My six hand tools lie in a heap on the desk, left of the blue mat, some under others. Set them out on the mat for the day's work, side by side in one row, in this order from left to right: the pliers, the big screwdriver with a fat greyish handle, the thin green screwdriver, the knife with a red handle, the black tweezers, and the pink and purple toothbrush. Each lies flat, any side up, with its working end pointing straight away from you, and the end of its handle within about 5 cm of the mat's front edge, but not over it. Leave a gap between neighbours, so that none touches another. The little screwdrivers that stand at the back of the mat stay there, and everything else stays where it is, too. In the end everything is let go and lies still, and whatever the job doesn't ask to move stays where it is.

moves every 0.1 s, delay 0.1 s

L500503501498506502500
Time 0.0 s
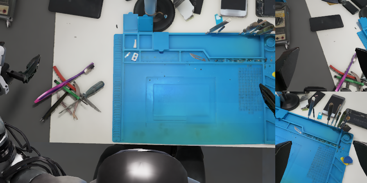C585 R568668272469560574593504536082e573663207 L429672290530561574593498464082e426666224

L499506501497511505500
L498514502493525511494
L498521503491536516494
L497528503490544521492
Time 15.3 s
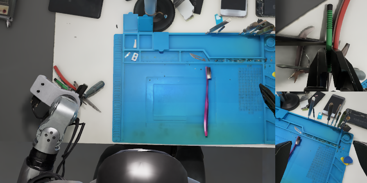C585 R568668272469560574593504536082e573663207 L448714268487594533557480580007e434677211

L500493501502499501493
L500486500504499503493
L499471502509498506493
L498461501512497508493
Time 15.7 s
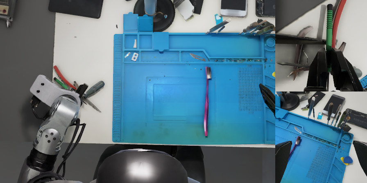C585 R568668272469560574593504536082e573663207 L448711268486592535557479579007e434676211

L505464502512506509493
L513474501510515509493
L527491502508531509493
L534500504508543511493e483481502
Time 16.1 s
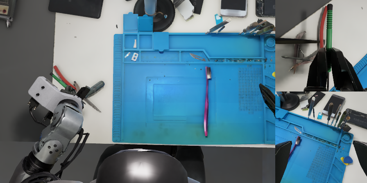C585 R568668272469560574593504536082e573663207 L450701270481585549567474570007e430673212

L539505504507551511493e480476504
L542506502507554509493
L543504501508556506493
L541503500509556506493
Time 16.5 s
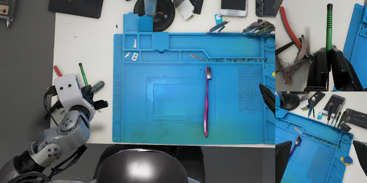C585 R568668272469560574593504536082e573663207 L463701271506578562596479517007e424665214

L539502498508557505493
L538502495507557504493
L534503492506557504493
L533503490505557504493
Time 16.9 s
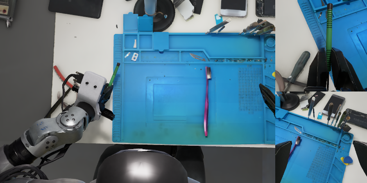C585 R568668272469560574593504536082e573663207 L478700271545571553584484449007e422659222

L530505489504557505493
L528507487503557506493
L526509485502557507493
L525510485502557508493
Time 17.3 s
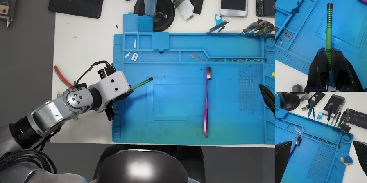C585 R568668272469560574593504536082e573663207 L491699268570570516531492405007e425658234

L524511485503557508493e531507541
L523512485504557509493e537507539
L521511486506557509493
L520509489508557509493
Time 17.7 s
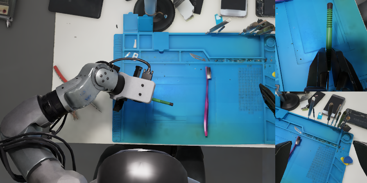C585 R568668272469560574593504536082e573663207 L502701262561574472462496408007e437660248

L520509488510557509493
L519508489511556508493
L518507491512554506493
L518506493512553504493
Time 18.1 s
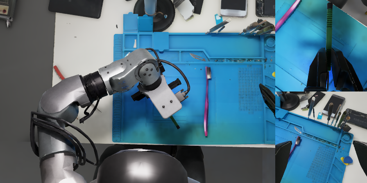C585 R568668272469560574593504536082e573663207 L512703256526582449411500454007e457659258

L513504497511541503493e547485506
L508503500508529502493e534485503
L501509502504513501493
L503514500500505499493
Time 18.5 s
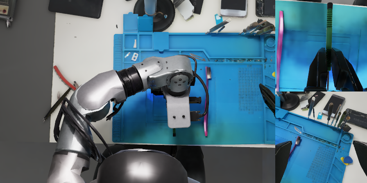C585 R568668272469560574593504536082e573663207 L516705254499589454400499500007e473656259

L501521503
L501526503
L500521504e513502495
L500514505e511499497
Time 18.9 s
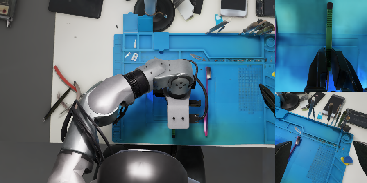C585 R568668272469560574593504536082e573663207 L517713253499588453400500502007e477658257

L500505504
L502501503
L502499502
L502499503
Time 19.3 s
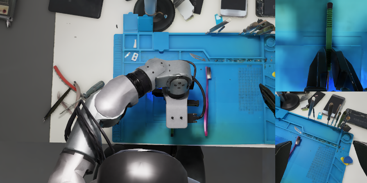C585 R568668272469560574593504536082e573663207 L516716253498588453400500503007e479658256

L502499502
L502499503
L502499503
L502499503
L502499503501499500514
L502499503501499500510
